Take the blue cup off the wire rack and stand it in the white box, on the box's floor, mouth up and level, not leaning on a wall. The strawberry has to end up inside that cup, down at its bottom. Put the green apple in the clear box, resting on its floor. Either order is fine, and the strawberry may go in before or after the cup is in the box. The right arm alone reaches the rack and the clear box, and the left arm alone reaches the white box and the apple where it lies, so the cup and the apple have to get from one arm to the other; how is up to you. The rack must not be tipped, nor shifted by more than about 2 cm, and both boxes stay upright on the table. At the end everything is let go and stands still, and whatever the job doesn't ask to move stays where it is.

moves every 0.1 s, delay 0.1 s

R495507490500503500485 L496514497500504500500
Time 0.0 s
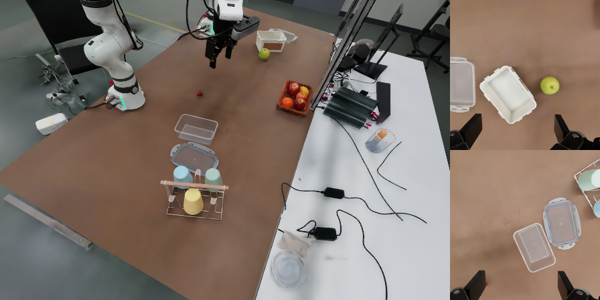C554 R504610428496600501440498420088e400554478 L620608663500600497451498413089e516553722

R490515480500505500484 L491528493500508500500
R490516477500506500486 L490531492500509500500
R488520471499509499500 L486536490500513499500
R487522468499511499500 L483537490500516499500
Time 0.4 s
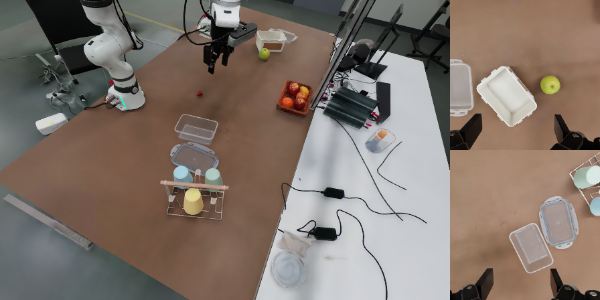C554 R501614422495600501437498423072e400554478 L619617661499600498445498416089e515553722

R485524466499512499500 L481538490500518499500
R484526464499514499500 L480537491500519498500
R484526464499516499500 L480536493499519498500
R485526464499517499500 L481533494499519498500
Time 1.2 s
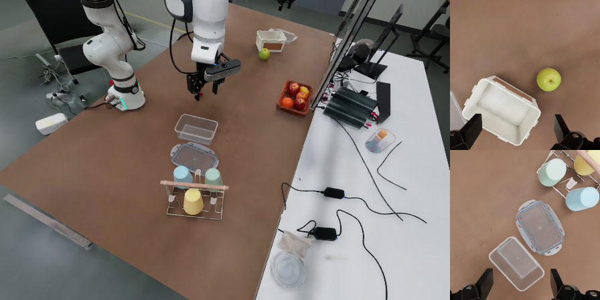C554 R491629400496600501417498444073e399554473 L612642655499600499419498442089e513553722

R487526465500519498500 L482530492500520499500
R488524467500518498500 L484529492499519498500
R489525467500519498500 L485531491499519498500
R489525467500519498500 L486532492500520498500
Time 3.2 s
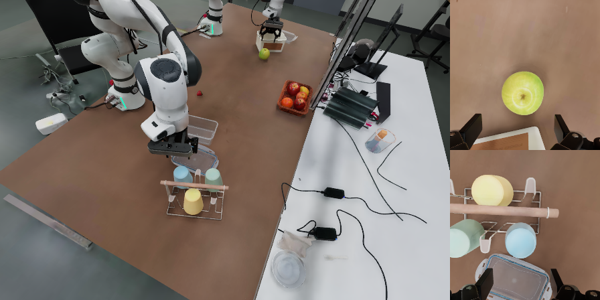C554 R470661357497600500400497502073e409564455 L595689643499600499401499512089e522557714

R504503487500503497500 L498511496501504499500
R504503488500503497500 L498511496501504499500
R504503488500503497500 L499510495500503498500
R505502490501502497500 L500507496500503498500
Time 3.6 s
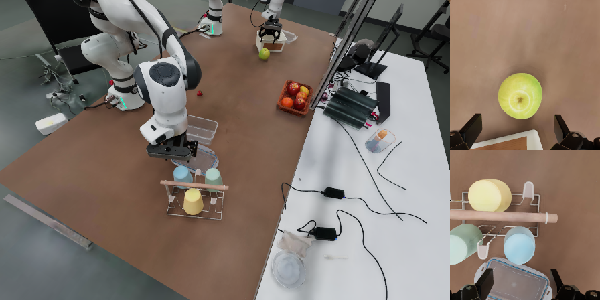C554 R469663355497600500400497503073e409565454 L594691642498600500401498513089e523558713

R506500492501502497500 L500505497500503498500
R506499494 L501503498501502498500
R506499495 L501501498501502498500
R506498496 L501501498
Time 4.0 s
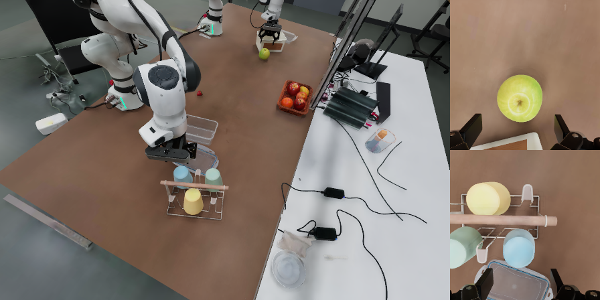C554 R469663354498600500400498504073e410565453 L594692642499600500401499513089e523558712

R506498496 L500501498
R504499496 L500501498
R502500497
hold
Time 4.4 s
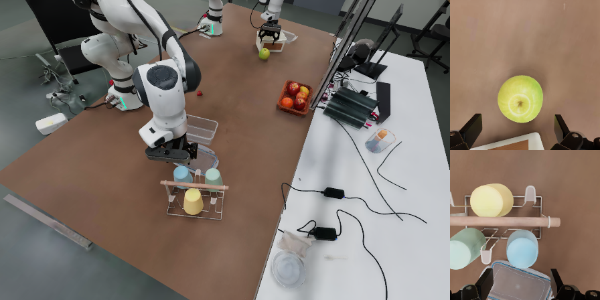C554 R471663353500600500400500505073e410566452 L594692641500600500401500516089e523558712

hold
hold
hold
R500499502
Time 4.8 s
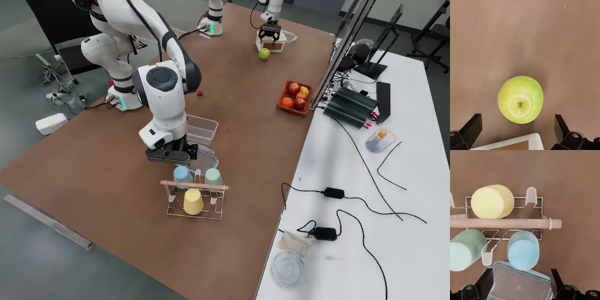C554 R471663352500600500400500505073e410566452 L594692641500600500401500515089e524558712

R500499502
R500499502
hold
hold
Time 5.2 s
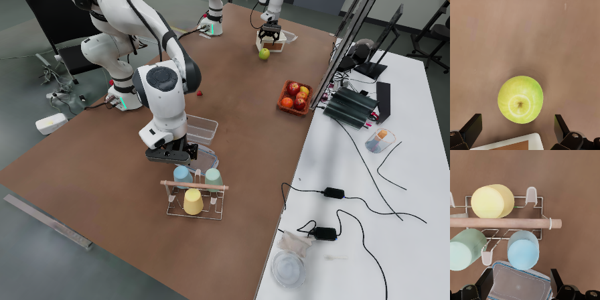C554 R471663352500600501400500505073e410566452 L594692642500600500401500515089e524558712

R499511500501500499500 L501510500500503500500
R499522499502501498500 L500521500500505500500
R498536499504502497500 L500532499500507500500
R498544498504502497500 L500538499499508501500
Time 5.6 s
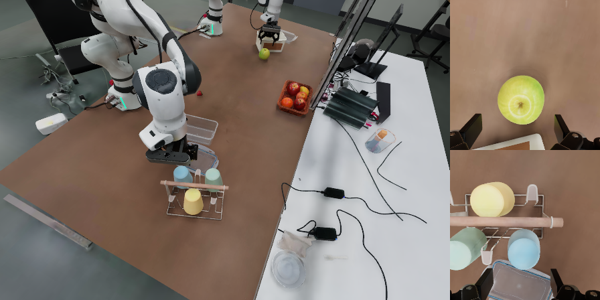C554 R471666353501600504400501505073e411567450 L594696642501600500401501517089e526559711

R499544498504502496500 L500537498499508501500
R501534498502502497500 L501527499500506501500
R502527499 L502520499500505501500
R503520500 L503515499500504501500
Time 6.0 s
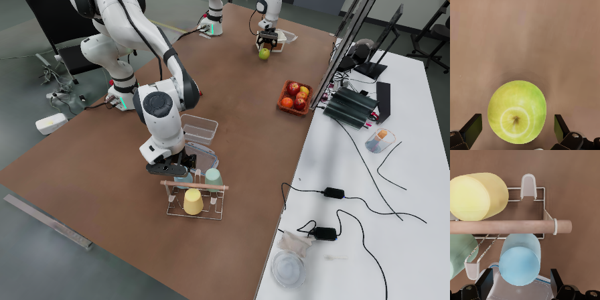C554 R470678353503600509400503507073e413571447 L593706642500600500402500521089e530562708

R503517501 L503512498499503500500
R502516501 L504510498
R501514501 L503509498
R501513501 L502508498
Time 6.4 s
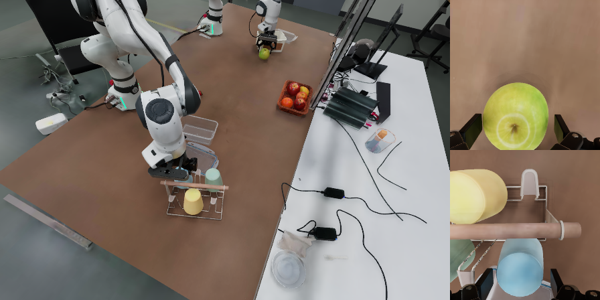C554 R471682353503600509400503508073e414572446 L594710642500600500402501522089e533564707

R501513501 L502508498
R501513501 L502509498
R501514500 L503509498
R501511500 L503507498
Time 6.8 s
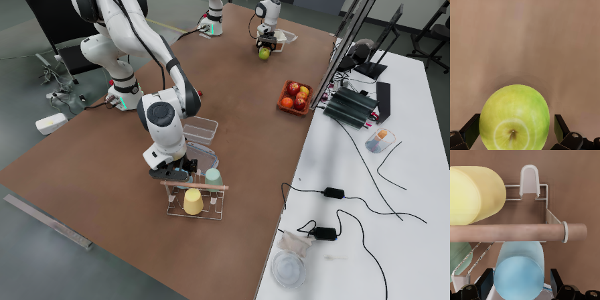C554 R471685353504600509400503508073e414573445 L593712642500600500403501522089e534565706

R501509500 L503505498
R501506500 L503502498
R501504500 L503500498
R501503500 L503500498
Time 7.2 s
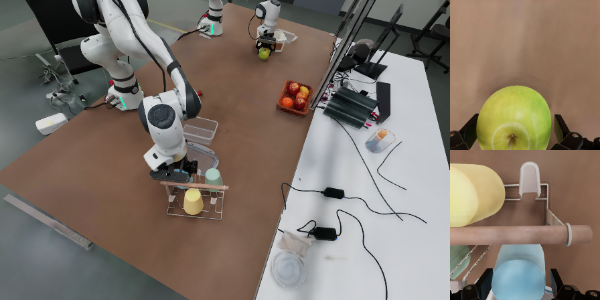C554 R471686353503600509400503508073e415573445 L593713642500600500403500523089e534566706

R501503500 L503499498
R500503501 L503500498
R499502502 L503500498
R499500502 L503500498
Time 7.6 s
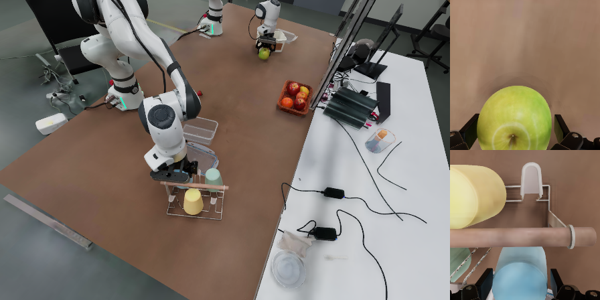C554 R471687353504600507400504508073e415573445 L594713642500600499403501523089e535566706

R499498502 L502500498
R500497502
R500496502
R499496502
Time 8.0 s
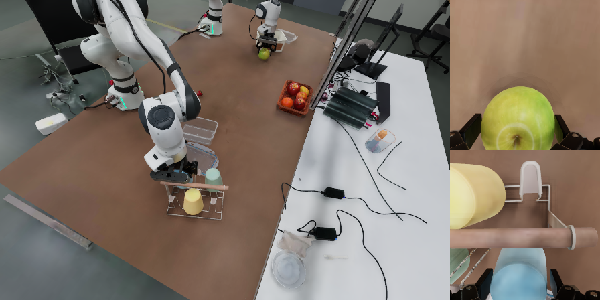C554 R471688353505600507400504508073e415573445 L594713641501600499403501524089e535566706

R499497502
R499498502
hold
hold
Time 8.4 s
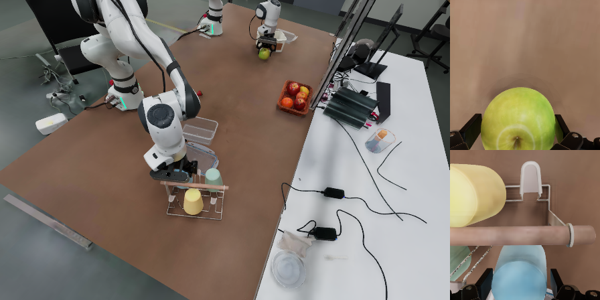C554 R471687353505600507400504508073e414573445 L594714641501600499403501524089e535566705

hold
hold
hold
R500500499500500500460 L499499501501500501460
R500500499500500500460 L500499501501500501460
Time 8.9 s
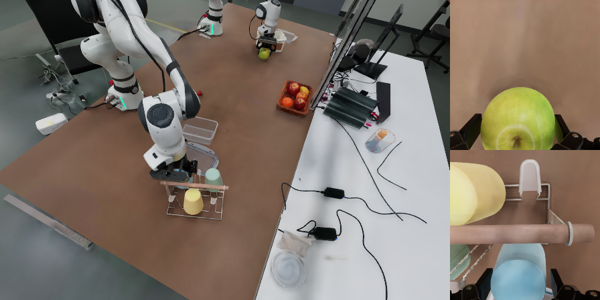C554 R471687353505600507400504508071e414572445 L594714641500600500403500524088e535566705

R500500499500500500460 L500499500500500500460
R500500499500500500460 L499501500500500500460
R500500499500500500460 L499501501500500500460
R500500499500500500460 L499501501500500500460
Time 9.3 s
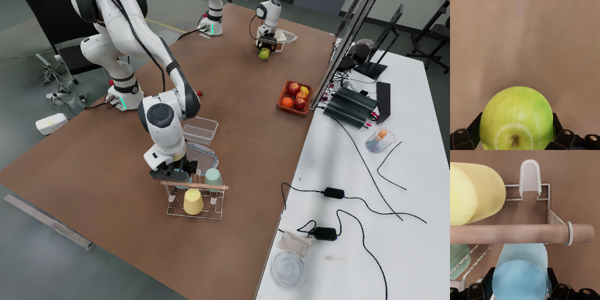C554 R471687353505600507400504508064e414572445 L594713641500600500403500524078e535566706

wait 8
R500489500 L499487500
R500478500 L498474500500498500490
R499464501 L485460492500495500490
R498453503 L471447485500491500490
R496448503 L459450478499488500490
